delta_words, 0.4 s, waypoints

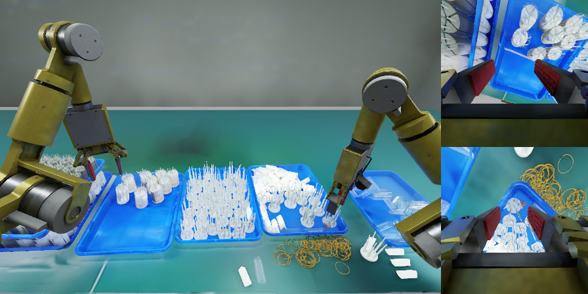R 336 461 433, 0 100 0, -76 0 -65, 46. L -329 385 480, 0 100 1, 93 0 38, 64. Base. Camera 543, 0 52 85, 100 0 0

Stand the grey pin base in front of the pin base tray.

R left 1 down 30 away 1 tipaway 0 open 1 L right 0 open 2 B500500500
